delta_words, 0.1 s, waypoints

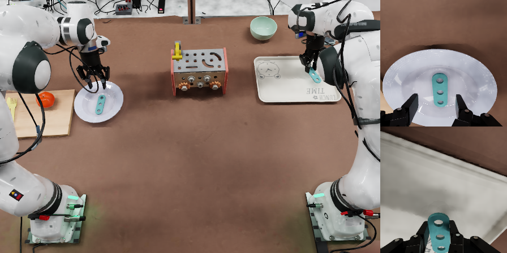R 548 1005 791, 14 92 -38, 93 1 37, 34. L -435 969 681, -2 91 -41, 100 0 -6, 57. Camera 1049, -2 90 44, 100 2 0

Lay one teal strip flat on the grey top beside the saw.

R left 26 up 32 near 36 tipnear 1 cw 8 tipright 1 close 34 L right 0 tipaway 0 open 1
